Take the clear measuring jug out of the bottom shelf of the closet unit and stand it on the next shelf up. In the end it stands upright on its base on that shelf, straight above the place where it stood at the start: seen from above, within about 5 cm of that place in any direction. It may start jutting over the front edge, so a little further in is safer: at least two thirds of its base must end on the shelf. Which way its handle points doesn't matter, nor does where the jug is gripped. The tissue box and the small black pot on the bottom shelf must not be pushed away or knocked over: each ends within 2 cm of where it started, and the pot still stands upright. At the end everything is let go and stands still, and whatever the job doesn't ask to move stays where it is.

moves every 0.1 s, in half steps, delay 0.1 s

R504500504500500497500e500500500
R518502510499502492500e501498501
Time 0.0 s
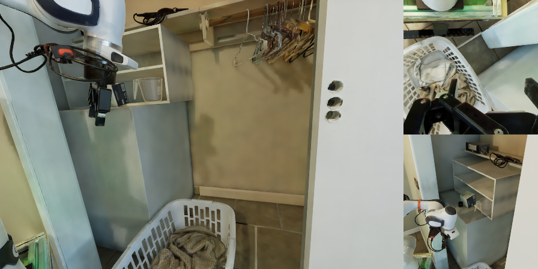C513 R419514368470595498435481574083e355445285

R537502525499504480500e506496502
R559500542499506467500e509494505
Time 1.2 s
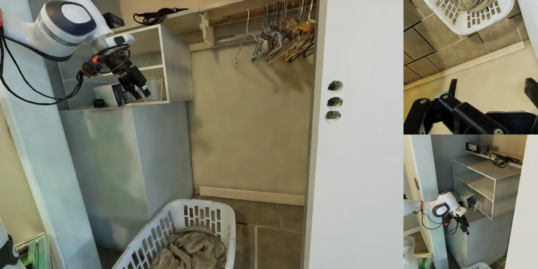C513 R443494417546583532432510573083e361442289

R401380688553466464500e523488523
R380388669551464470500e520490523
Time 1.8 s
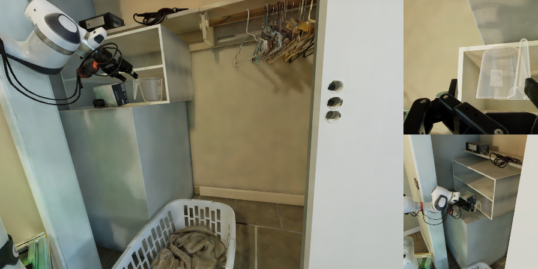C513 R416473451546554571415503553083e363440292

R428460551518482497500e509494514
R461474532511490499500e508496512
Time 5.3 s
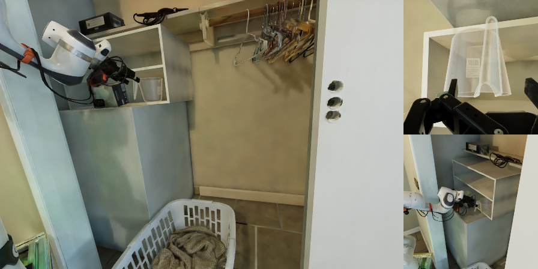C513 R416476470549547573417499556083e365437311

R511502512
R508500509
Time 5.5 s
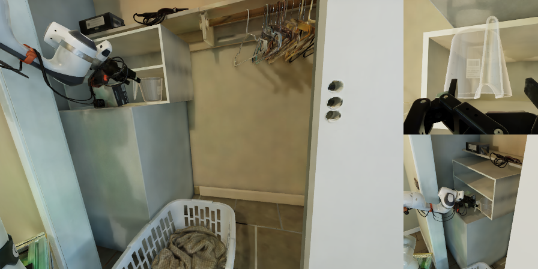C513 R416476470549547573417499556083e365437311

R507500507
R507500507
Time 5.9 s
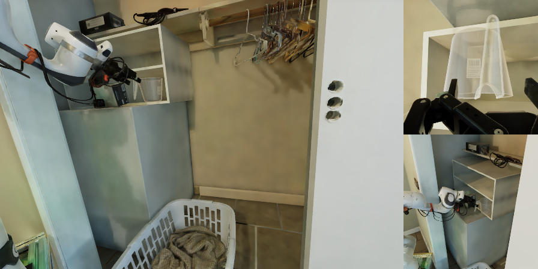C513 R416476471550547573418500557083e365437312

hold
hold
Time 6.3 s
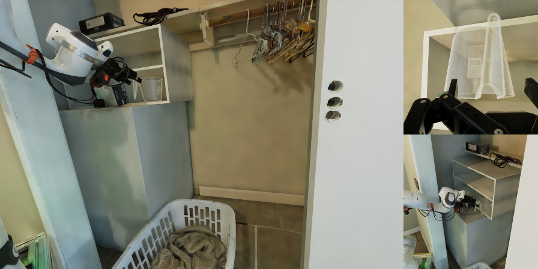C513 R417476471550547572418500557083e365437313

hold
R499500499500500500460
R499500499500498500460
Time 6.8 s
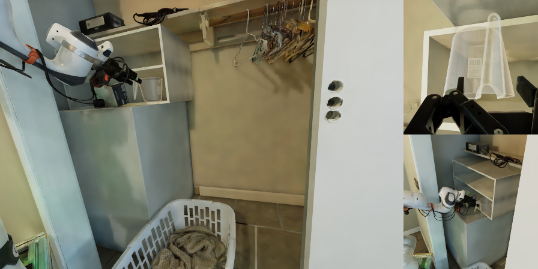C513 R417476471550547572418500557052e365437313

R499500499500500500460
R499500499500498500460
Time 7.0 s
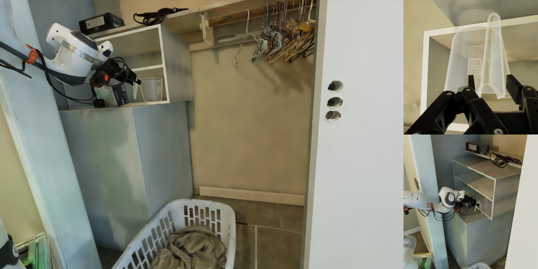C513 R417476471550547572418500557030e365437313

R499500499500498500468
R499500499500498500471
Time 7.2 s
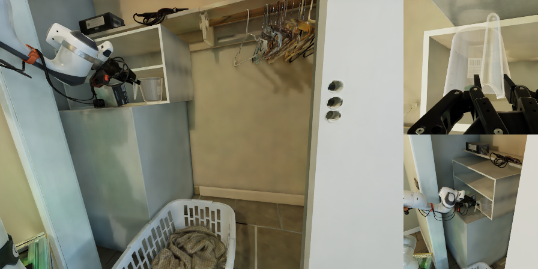C513 R417476471550547572418500557029e365437313

R499500499500498500471
R499500499500498500471
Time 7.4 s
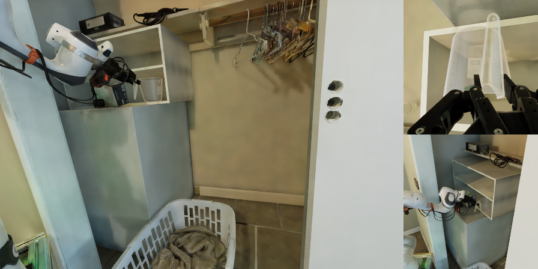C513 R417476471550547573418500557029e365437313

R499500499
R499500499
R499500499
R499502499
R498490496
R498480493
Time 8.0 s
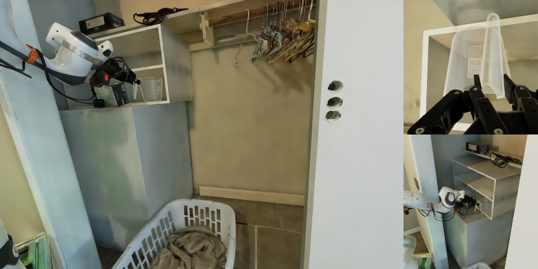C513 R417476471550547573418500557029e365437313

R494474465500494500490
R489472437500488500490
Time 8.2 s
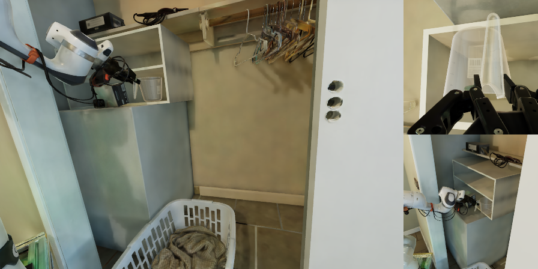C513 R417474471548547574416500555029e366437311

R484476409500486500490
R480484384500484500490
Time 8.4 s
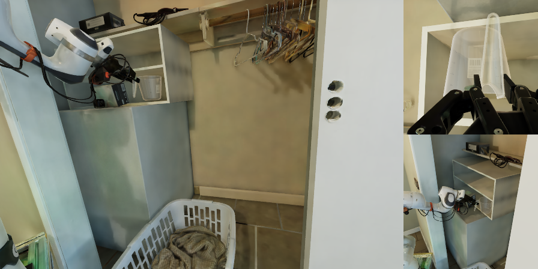C513 R416473467544547576414500550029e367437307

R482490393500490500490
R477494389501490501490
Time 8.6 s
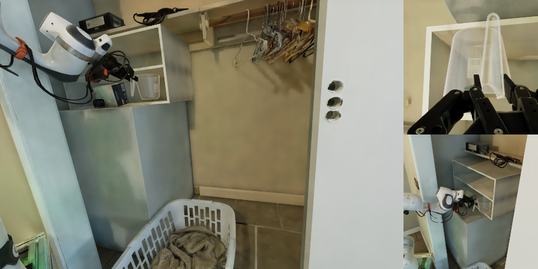C513 R416472462542547577412501548029e367438302

R476498388501488501490
R479500406501488501490
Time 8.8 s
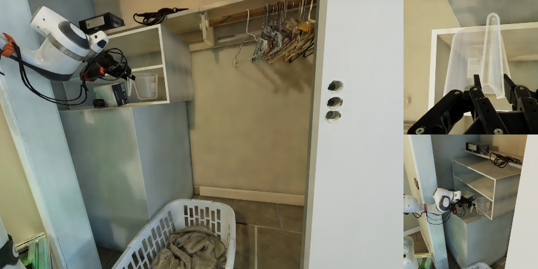C513 R415472456540547578411501545029e367439295

R480500399501486501490
R478498395501486501490
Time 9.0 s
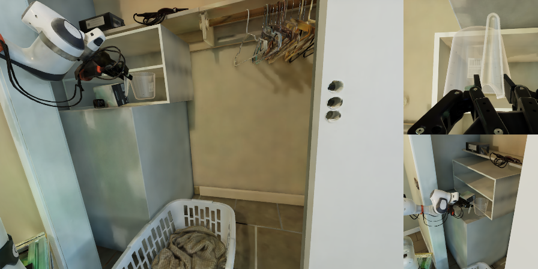C513 R414472450537547580409501542029e369440288

R479498409501488501490
R482484420501486501490
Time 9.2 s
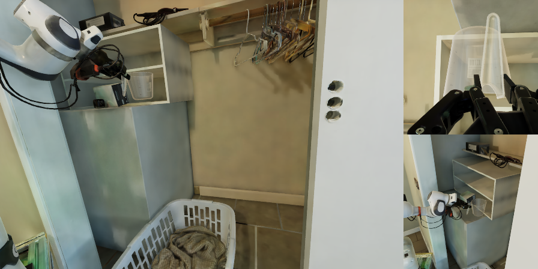C513 R413472445534547581408501538029e370443282

R487470430500484503490
R491438447499488501490
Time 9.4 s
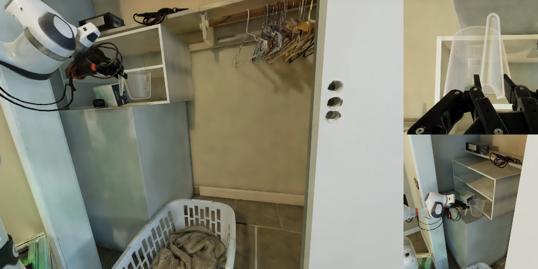C513 R413471441531546583406501535029e373445276

R491412462499494501490
R488378474
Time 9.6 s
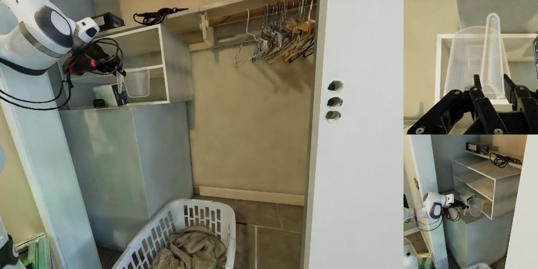C513 R413465438529547584405501532029e377447272

R489352482
R494340492
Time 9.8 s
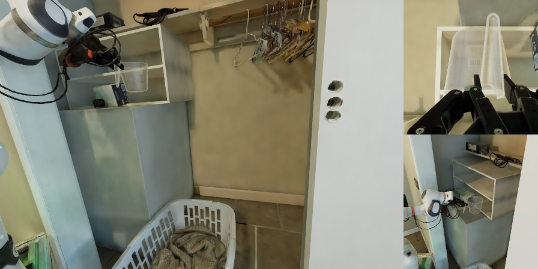C513 R412455437529546584405501532029e379447271

R496338499
R498354511
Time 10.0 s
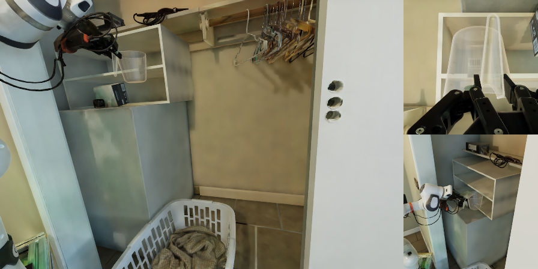C513 R413446437529546584405501533029e380447271

R499370526
R503398545
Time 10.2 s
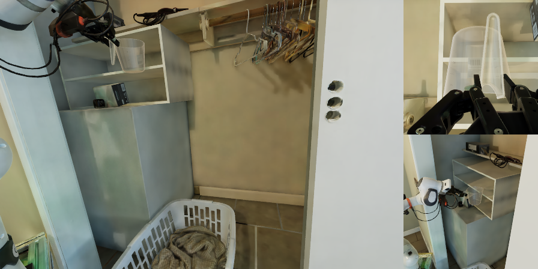C513 R413434436530545584406501533029e382446273

R505420561
R504446556
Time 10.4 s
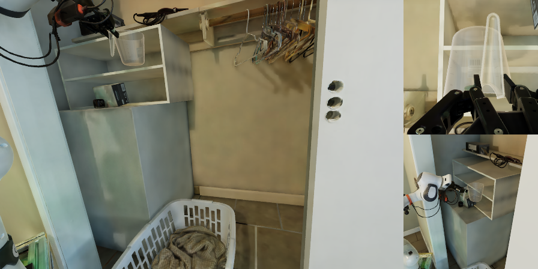C513 R414429440530545584406501533029e382444277

R500464548
R497476537
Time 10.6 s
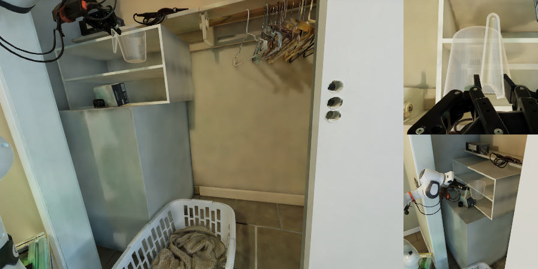C513 R415427443530546584406501533029e383443280

R494480524
R491482513
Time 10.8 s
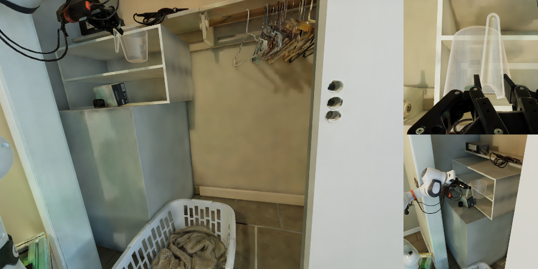C513 R416427445530546584406501533029e383442282

R489484506
R489486504
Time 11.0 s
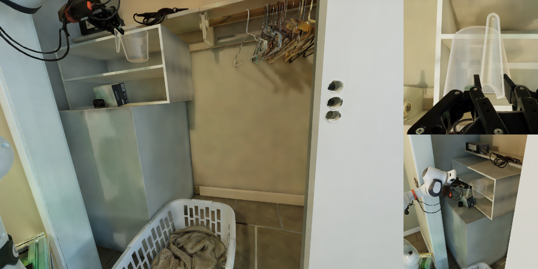C513 R416426445530546584406501533029e383442283

R487488502
R489488504
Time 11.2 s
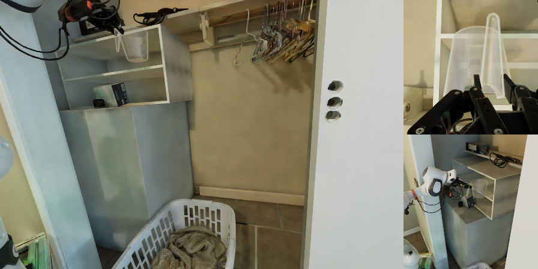C513 R416426445529546584405501533029e383442283

R492492503
R493496505
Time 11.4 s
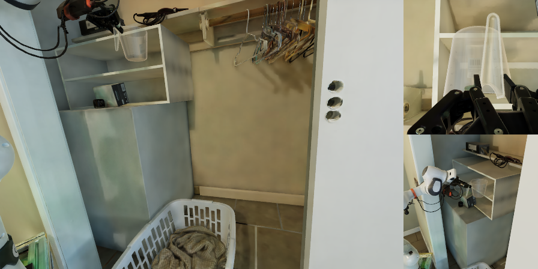C513 R415425445528547584405500532029e383441284

R496500504
hold
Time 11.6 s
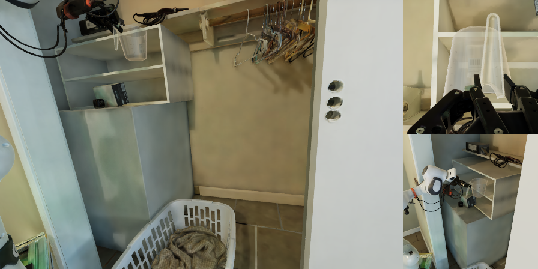C513 R414425446528547584405500532029e383441284

hold
R503500497
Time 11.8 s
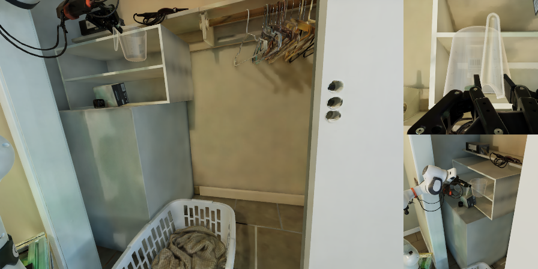C513 R414425446528547583405500532029e383441284

R504500496
R504500496
R504500496
R504500496
R504500496
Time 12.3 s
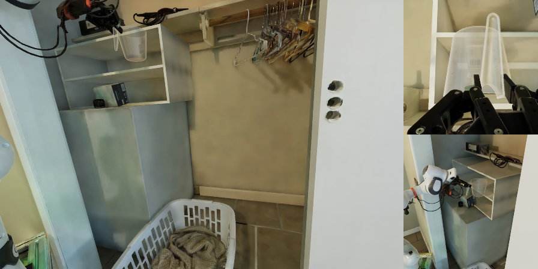C513 R414425446528547583405500532029e383441284

R501500496
hold
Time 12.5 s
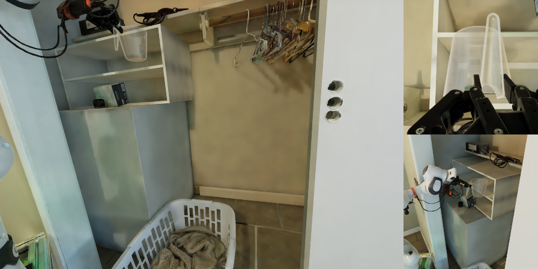C513 R415425446529547583405501532029e383441284

hold
hold
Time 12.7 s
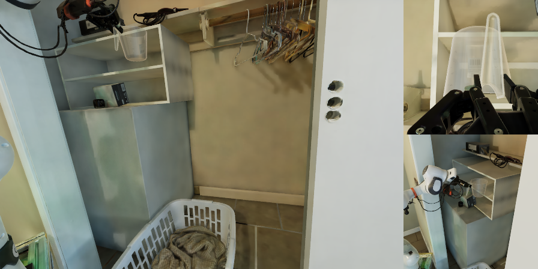C513 R415425446529547583405501532029e383441284

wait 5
R509502526
R516502554
R526504582
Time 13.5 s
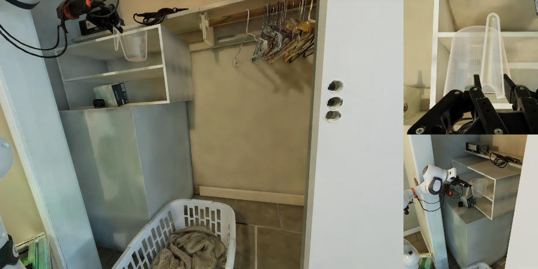C513 R415425447528548583405500532029e383441286

R535500608
R540496624
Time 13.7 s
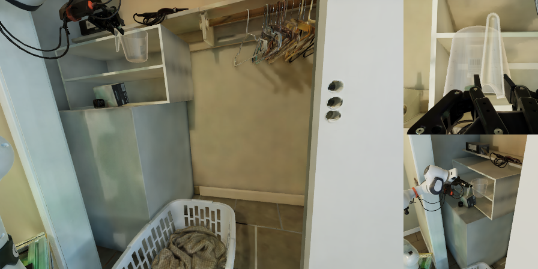C513 R417426452529548583406499533029e383439290

R537492621
R531490604
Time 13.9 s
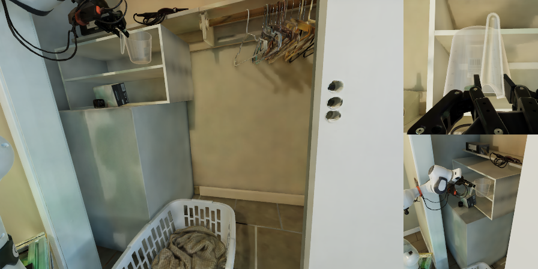C513 R419427458529548583406499533029e383438295

R521492588
R516494573
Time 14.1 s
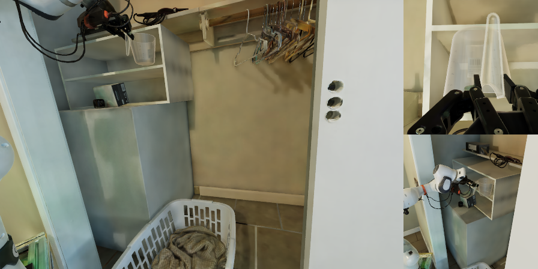C513 R421427465529548583406499534029e383437302

R511496563
R506496551
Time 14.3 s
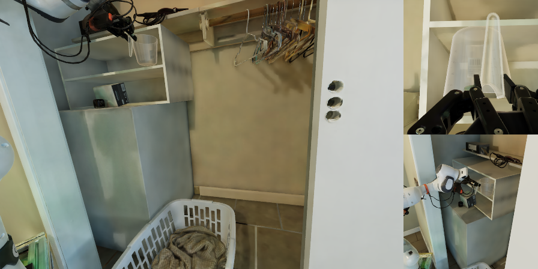C513 R422427467530548583406499534029e383436304

R504500544
R501504538
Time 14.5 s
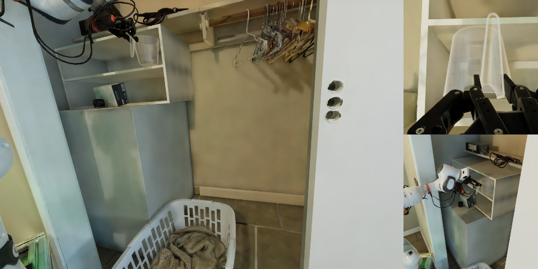C513 R423428469530548582406499534029e383436306

R501508535
R501508533
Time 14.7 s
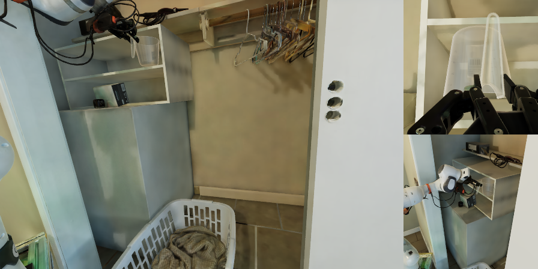C513 R423428469530548583406499534029e383436307

R499510528
R497514527
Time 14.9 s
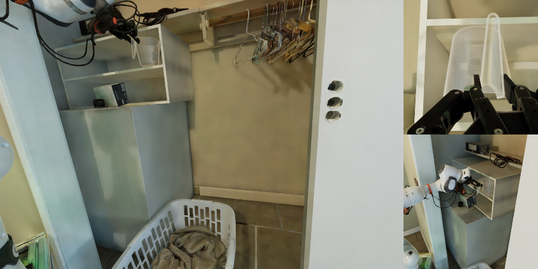C513 R423429470530548583406500534029e384436308

R497512524
R497512521
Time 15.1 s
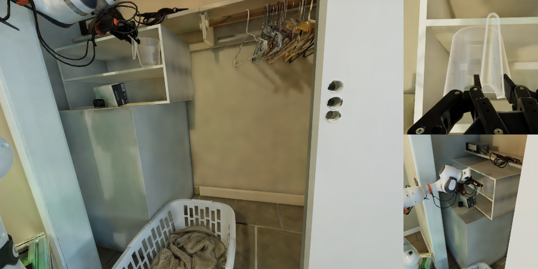C513 R423429471530548583406500534029e384436308

R496510520
R495508517
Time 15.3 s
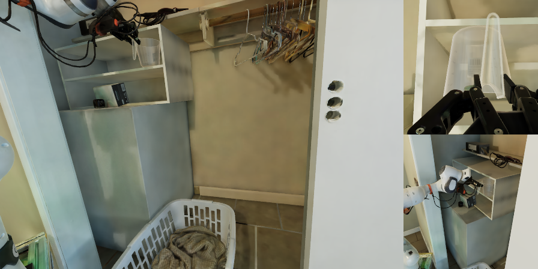C513 R423429471530548583406500534029e384436308

R495508517
R495508517
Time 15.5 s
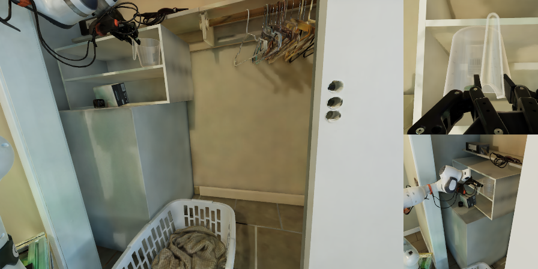C513 R423430472529548583406500534029e384436309

R497508516
R498506511
